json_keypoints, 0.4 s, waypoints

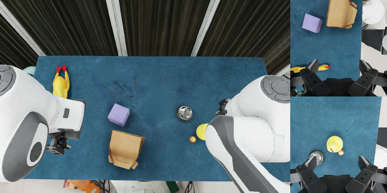R 395 -246 211, 2 -1 -100, -100 -3 -2, 85. L 335 246 310, 0 1 -100, -100 2 0, 85. Camera 215 13 890, 38 2 -92, 4 -100 0
{"right": {"points": [393.1, -244.8, 331.0, 447.5, -244.3, 211.9, 342.6, -247.0, 210.2]}, "left": {"points": [334.8, 245.5, 429.7, 282.7, 246.9, 309.5, 387.7, 245.2, 309.9]}}

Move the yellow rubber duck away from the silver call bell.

{"right": {"points": [410.7, -239.5, 259.8, 464.0, -237.7, 140.1, 359.1, -241.2, 139.4]}}
